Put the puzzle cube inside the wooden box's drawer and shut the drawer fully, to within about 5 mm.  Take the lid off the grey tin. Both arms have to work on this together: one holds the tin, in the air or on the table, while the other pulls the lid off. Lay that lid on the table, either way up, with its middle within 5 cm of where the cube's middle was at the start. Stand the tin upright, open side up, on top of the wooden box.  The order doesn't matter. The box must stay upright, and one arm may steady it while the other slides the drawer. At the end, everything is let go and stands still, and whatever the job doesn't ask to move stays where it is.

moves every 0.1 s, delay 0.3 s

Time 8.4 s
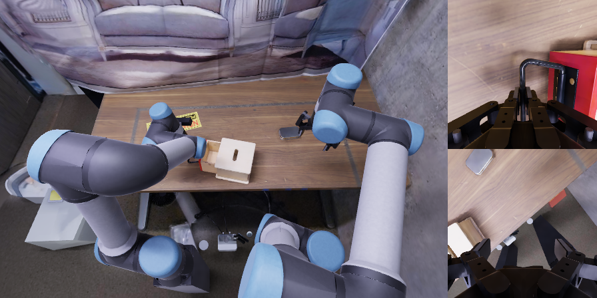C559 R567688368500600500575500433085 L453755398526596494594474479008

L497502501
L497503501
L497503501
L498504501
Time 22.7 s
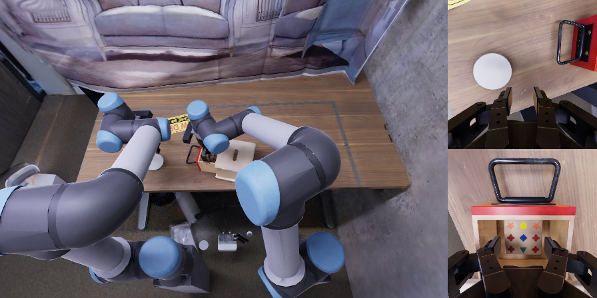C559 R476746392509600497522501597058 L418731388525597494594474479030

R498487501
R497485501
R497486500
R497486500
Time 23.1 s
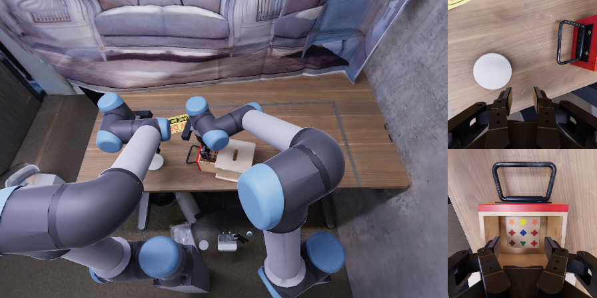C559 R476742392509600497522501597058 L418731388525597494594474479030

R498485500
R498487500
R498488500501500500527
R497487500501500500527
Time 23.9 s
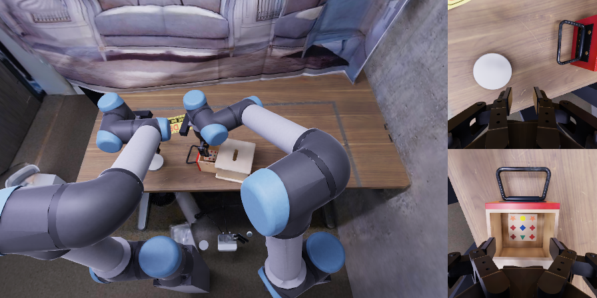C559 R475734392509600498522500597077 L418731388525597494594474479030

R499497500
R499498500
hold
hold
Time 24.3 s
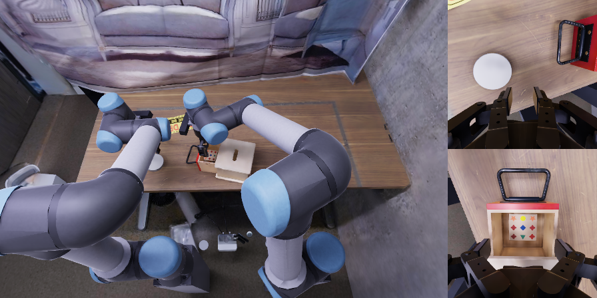C559 R475733392509600497522501597085 L418731388525597494594474479030

hold
R502499502
R510500508500499500500
R523501518500497501500
R537502528500495501500
R549504534499494502500
R560505538499493502500
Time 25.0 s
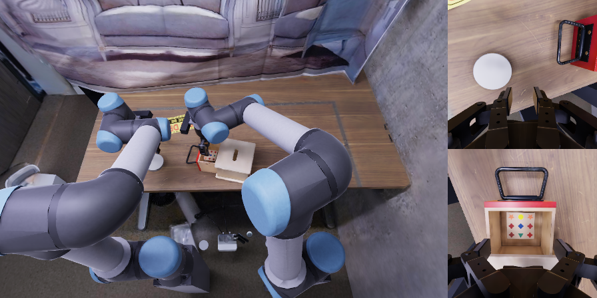C559 R477733394508600498522501598085 L418731388525597494594474479030

R570506539499492502500
R578507539499491502500
R583507536499491503500
R587508532500491503500
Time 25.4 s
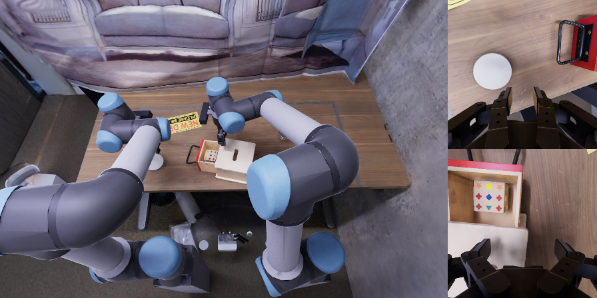C559 R495734407506600498514502599085 L418731388525597494594474479030

R589508526500491503500
R588507520500491502500
R584507514500491502500
R577507508501492501500
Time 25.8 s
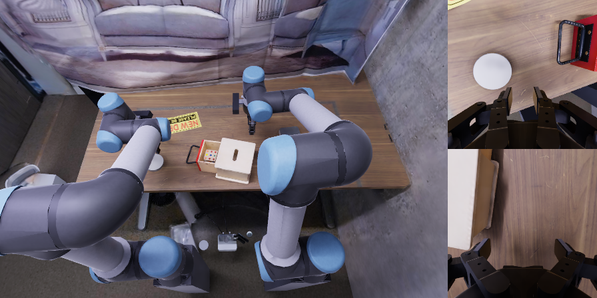C559 R525735421503600498502502600085 L418731388525597494594474479030

R568507504501493501500
R557506501501494501500
R543504500500496501500
R526504499
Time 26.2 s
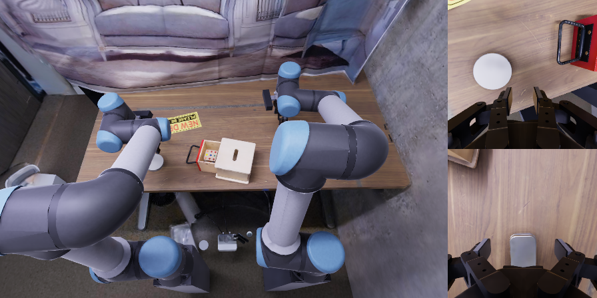C559 R555737427501600499491501600085 L418731388525597494594474479030

R511503499
R503503499
R500502499
R500502499
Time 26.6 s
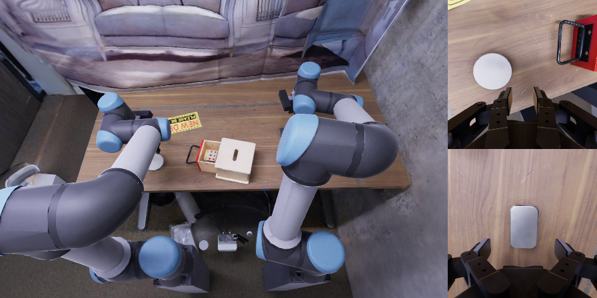C559 R570738427500600500487500599085 L418731388525597494594474479030

R500502499
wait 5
L517509509
L556527526
L593543534500501500500
L589541526
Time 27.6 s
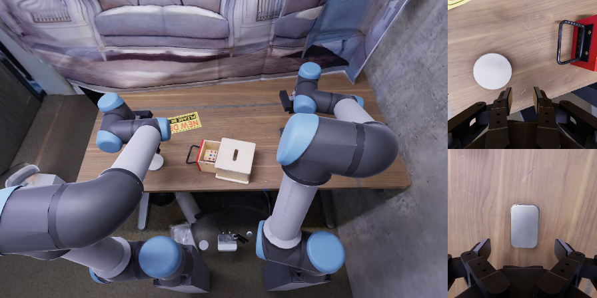C559 R570738427500600500487500599085 L419732389525597494594474479030

L549523510
L513508501
L500502499
hold
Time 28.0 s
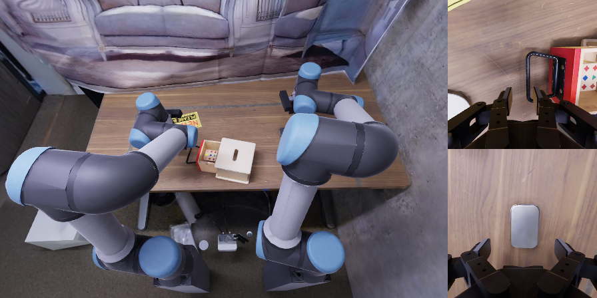C559 R570738427500600500487500599085 L446744399525597494594475478030

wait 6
L503515499
L510540498
L513550496
L509532497
L503510498
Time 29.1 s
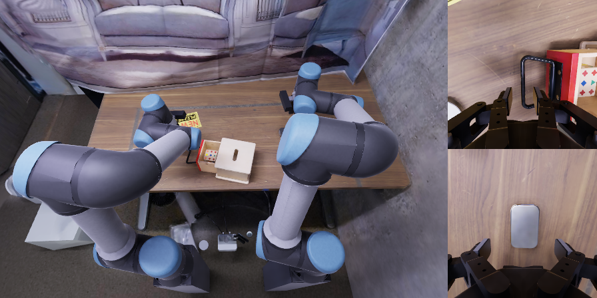C559 R570738427500600500487500599085 L448748399525597494594475478030

hold
hold
hold
hold
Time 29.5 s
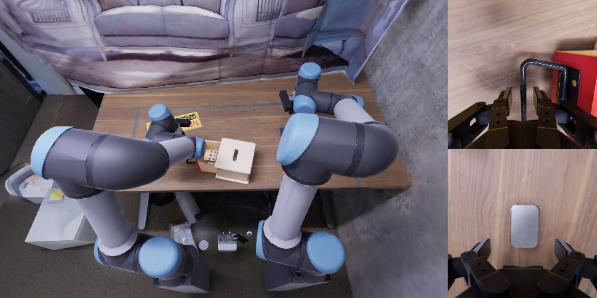C559 R570738427500600500487500599085 L451758398525597494594475478030

L501499500500500499470
L501499500500500499470
L500499500500500500471
L499499501501500500486
L500495501501500500492
L500491501500500500492
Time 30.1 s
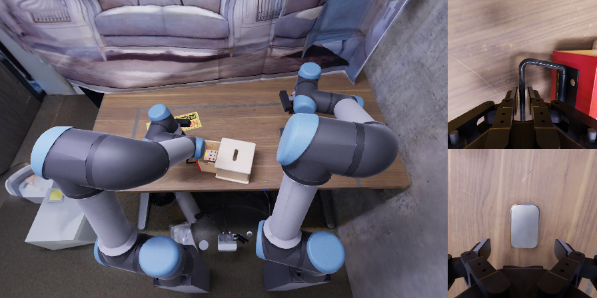C559 R570738427500600500487500599085 L451758398525596494594474478011

L500487500500500500492
L500486501
L505490500
L509495499
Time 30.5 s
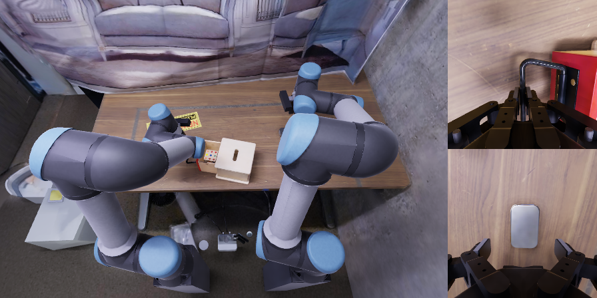C559 R570738427500600500487500599085 L451757398525597493594474478008

L513498498
L514498498
L515498498
L516498497
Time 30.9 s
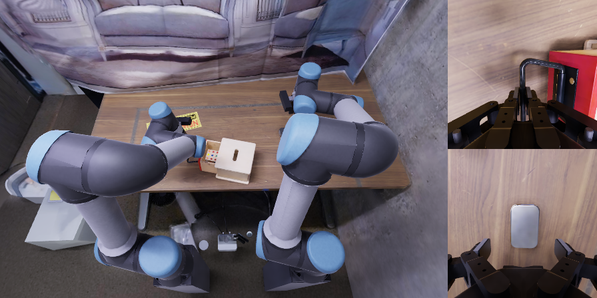C559 R570738427500600500487500599085 L453754397525596494594474478008

L516498497
L515498497
L515499497
L514499497
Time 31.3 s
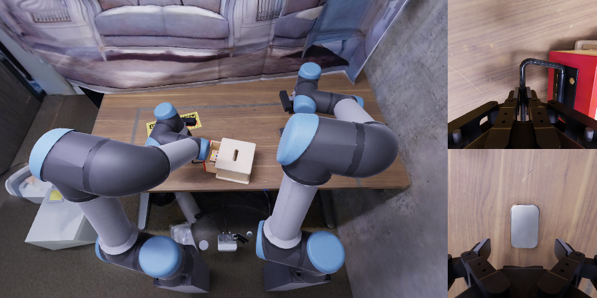C559 R570738427500600500487500599085 L458755396525596494594474478008

L510499498
L508499499
L509499499
L510499498
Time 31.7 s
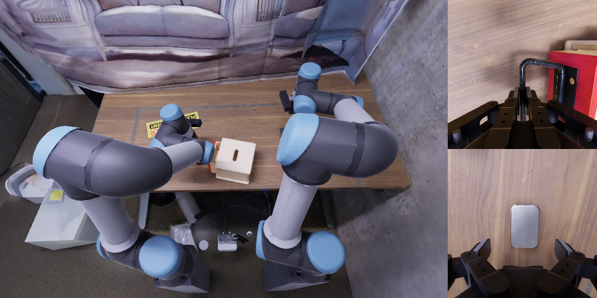C559 R570738427500600500487500599085 L463755395525596494594474478008

L509499498
L508499498
L508499499
L508499499
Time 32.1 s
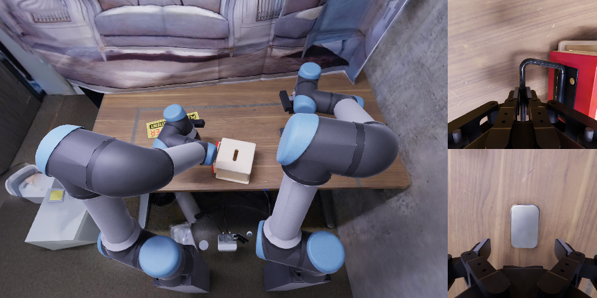C559 R570738427500600500487500599085 L466755395526596494594474478008

L505499499
L504499499
L504499499
L505499499
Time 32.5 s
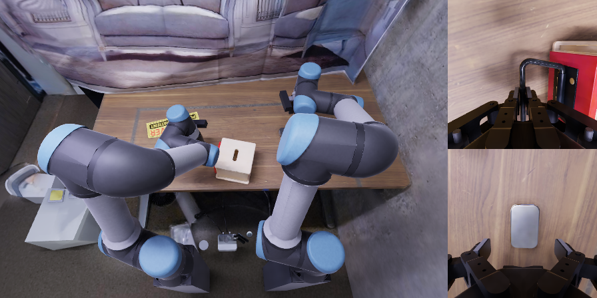C559 R570738427500600500487500599085 L469755394526596494594474478008

L505499499
L504499499
L504499499
L504499499
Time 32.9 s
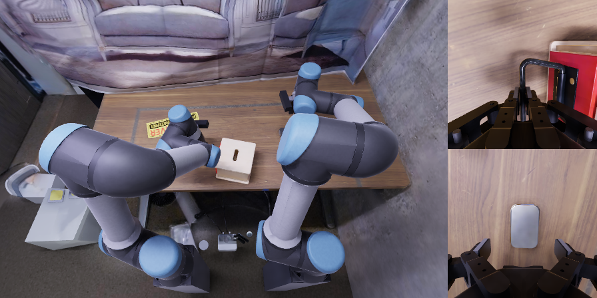C559 R570738427500600500487500599085 L471755394526596494594474478008

L503499499
L503499499
L503499499
L503499499
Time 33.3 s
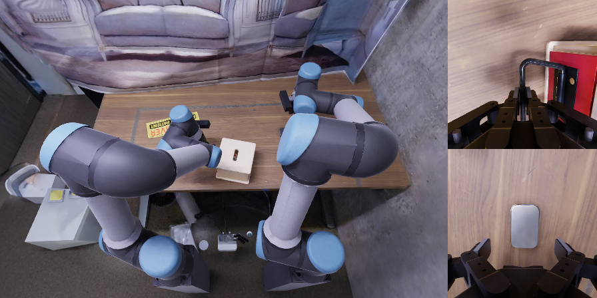C559 R570738427500600500487500599085 L472755394526596494594474478008

L503499499
L503499499
L503499499
L503499499
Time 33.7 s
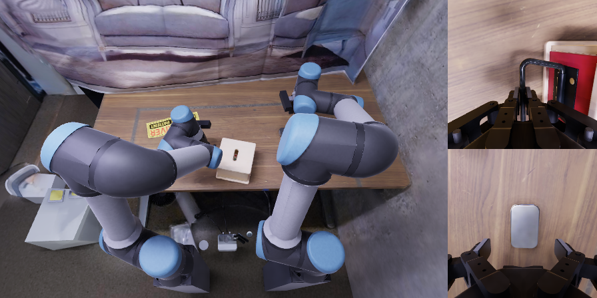C559 R570738427500600500487500599085 L473755393526596494594474478008

L503499499
L503499499
L502499500
hold
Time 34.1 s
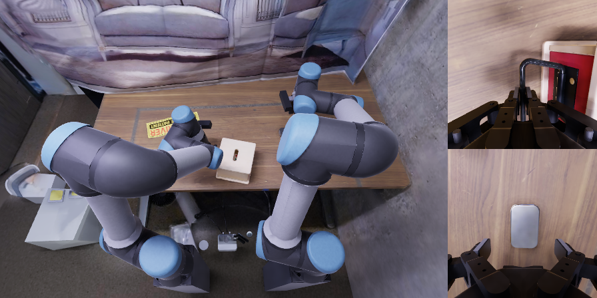C559 R570738427500600500487500599085 L474755393526596494594474478008

hold
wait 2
L501499500500500500518
L500499500500500500518
L499495501500500500518
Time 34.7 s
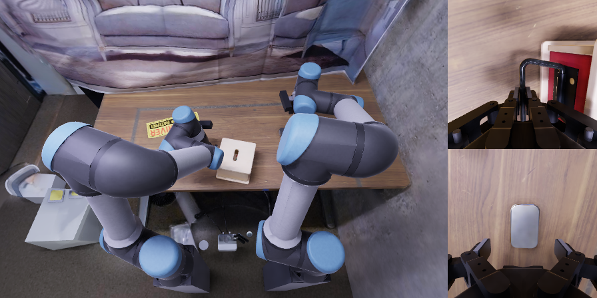C559 R570738427500600500487500599085 L474755393526597494594474478008

L498490501500500500509
L496486502
L495485502
L493484503
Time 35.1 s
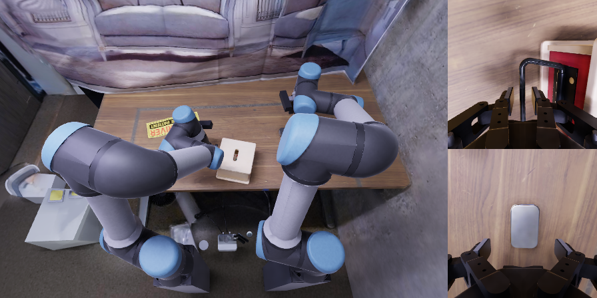C559 R570738427500600500487500599085 L474754393525597494594474478026

L493484503
L492485503501499500540
L492486503501499500540
L490486504501499500540
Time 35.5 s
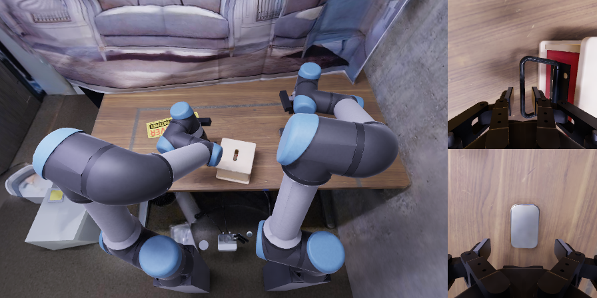C559 R570738427500600500487500599085 L473749393525597493594474478026

L489487504500500500540
L488487504500500500535
L488488504500500500522
L489488504501499500511
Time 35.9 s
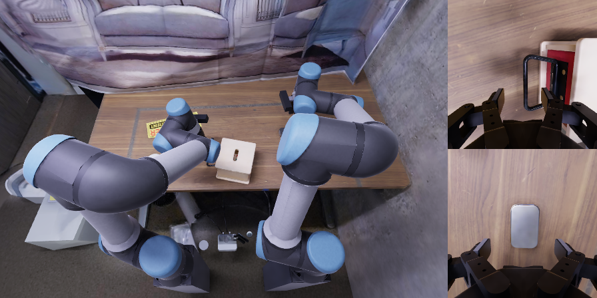C559 R570738427500600500487500599085 L470745394525597494594474478056

L490489504
L493493503
L496496503
L498498502
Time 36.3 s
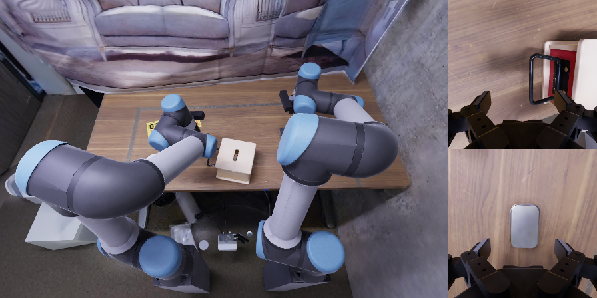C559 R570738427500600500487500599085 L467741394525597494594474478085

L498499501
L498499501
L498499501
L498499501
L498499501
L498499501
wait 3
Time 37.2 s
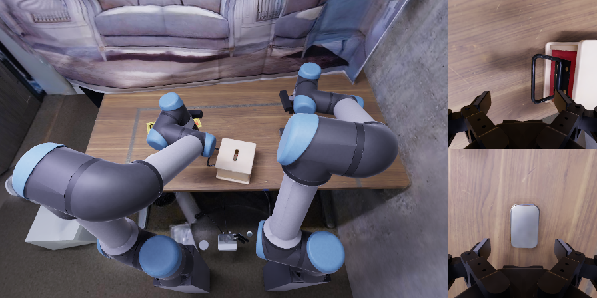C559 R570738427500600500487500599085 L465740395525597494594475479085

hold
R502515502
R504549505
R506579504
R505574501
R503539499
R500510499
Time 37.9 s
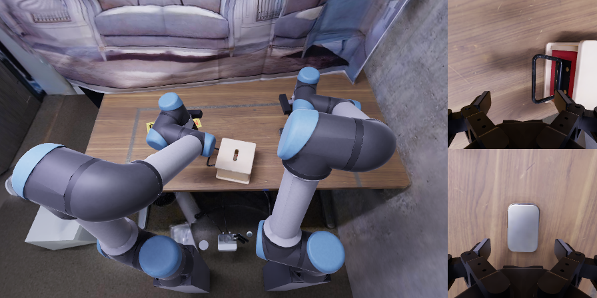C559 R571749428500600500487500599085 L465740395525597495594475479085

hold
hold
hold
hold
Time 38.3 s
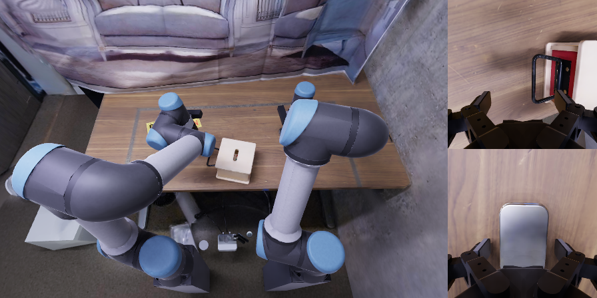C559 R572763428500600499487501599085 L465740395525597495594475479085

R500499500500500500460
R500499500500500500460
R500499500500500500460
R500499501501500500460
R500499500501500500460
R500499500500500500460
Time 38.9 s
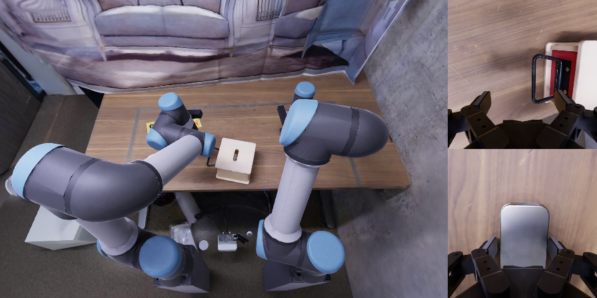C559 R572763428500600499487501599064 L465740395525597495594475479085

R500499500500500500460
hold
R488491499500500503490
R456469491500499510490
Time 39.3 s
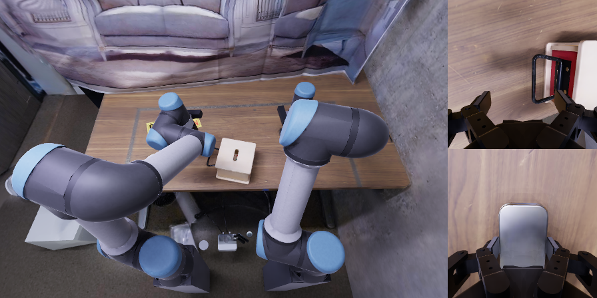C559 R572763428500600500487500599060 L465740395525597495594475479085

R416438478499497519490
R387414462498496525490
R423440472498497517490
R426440464497498517490
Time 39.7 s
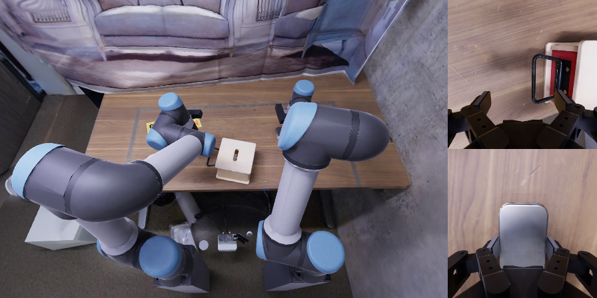C559 R562756426492600499486500599060 L465740395525597495594475479085

R431442460497499517490
R430439458497499517490
R469473480499499508490
R492494494
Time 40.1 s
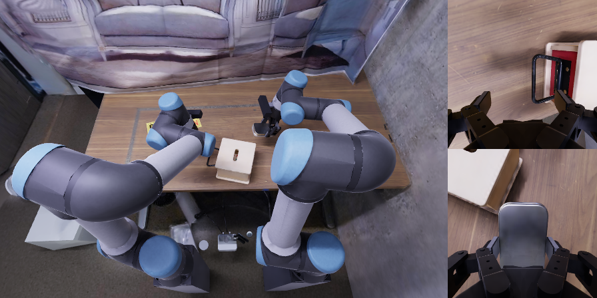C559 R531732413468595495483500598060 L465740395525597495594475479085

hold
hold
hold
L502500501500501499500
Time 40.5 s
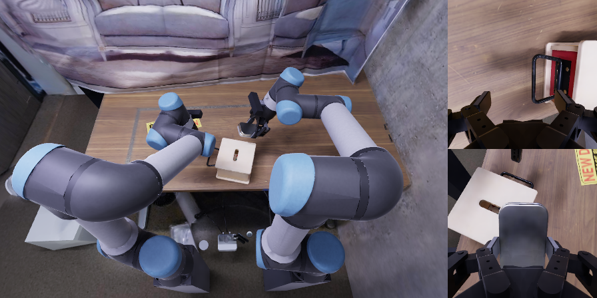C559 R519721404458590492482500598060 L465740395525597495594475479085

L508500505502503496500
L516500510506507492500
L524500514509510488500
L530498516512513486500
L534496517515515484500
L536493517518518482500
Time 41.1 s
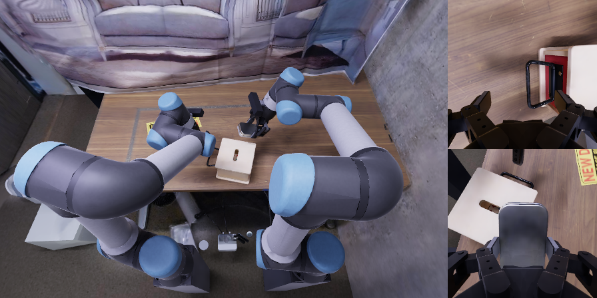C559 R519721404458590492481500598060 L469739398531595498591470472085

L538490514521520481500
L538486510523521481500
L536483505524521482500
L532481501525522483500
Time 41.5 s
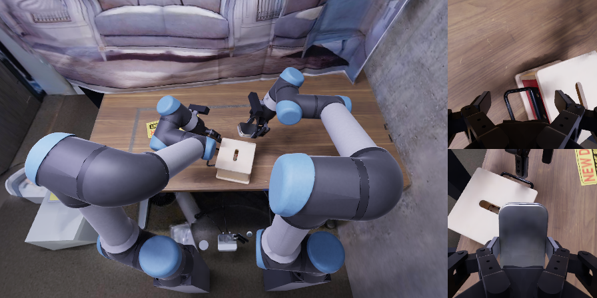C559 R519721404458590492481500598060 L481736405551586509575461447085

L528481496526521484500
L524481491526520485500
L520482487524518486500
L515484486521516489500
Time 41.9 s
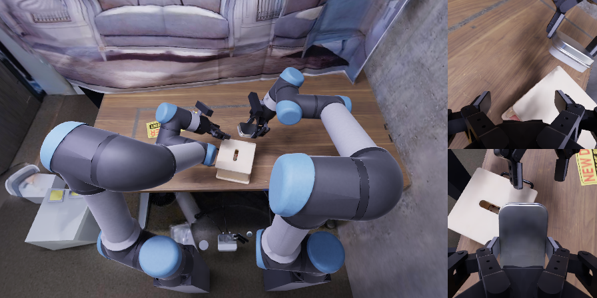C559 R519721404458590492481500598060 L494728408572567518549469418085

L511488486518513491500
L507492488513509494500
L504497491508505496500
L501501496503502499500
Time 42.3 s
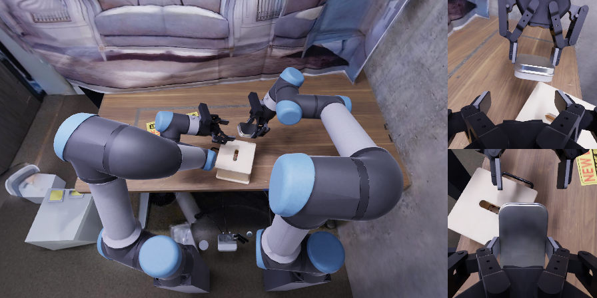C559 R519721404458590492481500598060 L501720404586548518525491404085

L500503498
L500504498
L501502498
L501502499
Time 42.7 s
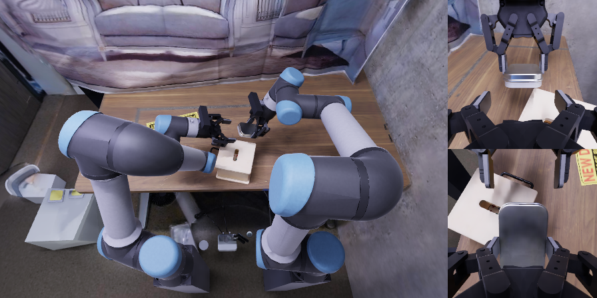C559 R519721404458590492481500598060 L502718402589542517519501402085

L501502499
L501502499
L501502498
L501502498
L500502499
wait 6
L513506502
L535515506
L544519508
L529512505
L509504502
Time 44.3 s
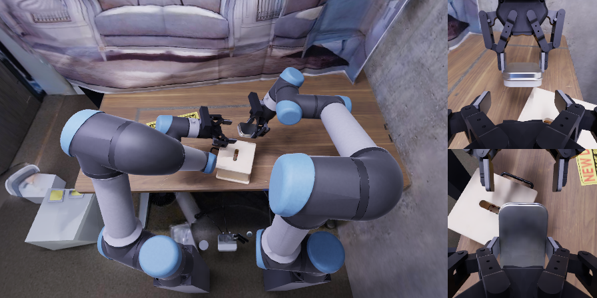C559 R519721404458590492481500598060 L505719402589543517519500402085

hold
hold
hold
L500499500500500500460
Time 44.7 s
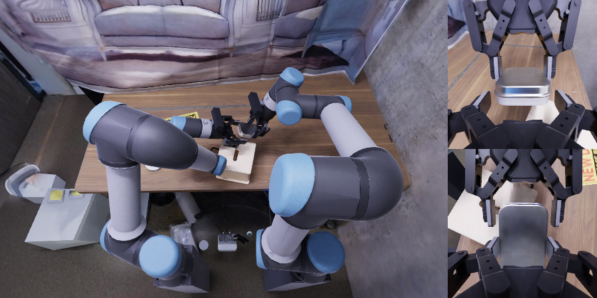C559 R519721404458590492481500598060 L514723404589543517519500402085

L501499500500500500460
L501499500500500500460
L500499500500500499460
L500499500500500499460
L500499500500500500460
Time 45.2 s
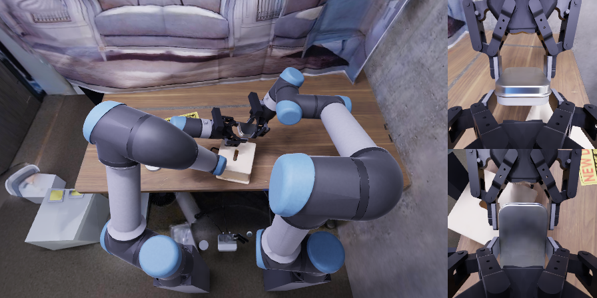C559 R519721404458591492481500598060 L514724404589543517519500402062

L500499500500500500460
hold
R502495501
R505491501
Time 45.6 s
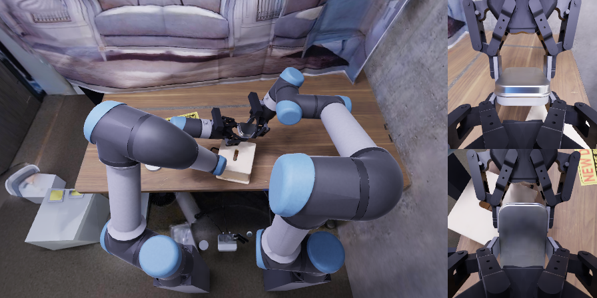C559 R519721404458590493481500598060 L514724404589542517519500402055

R507486501
R507485502
R505489502
R505490502
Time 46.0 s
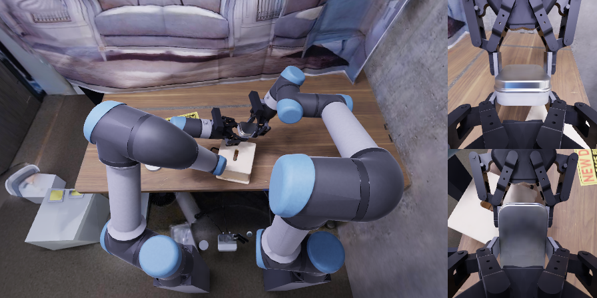C559 R520719404458590492481500598060 L514723404589542517518500402055

R506489502
R505491502
R503496502
R502499502
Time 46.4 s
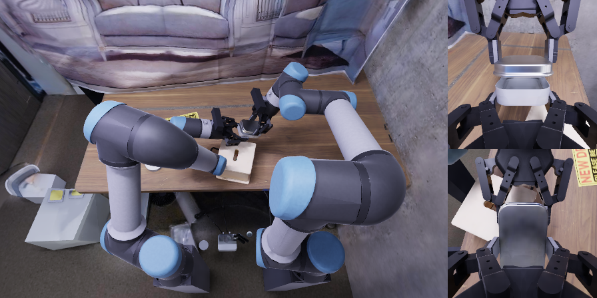C559 R521715405458590492481500598060 L514723404589542517518500402055

R502499502
R501499501
R501499501
hold
R518509513500502497490
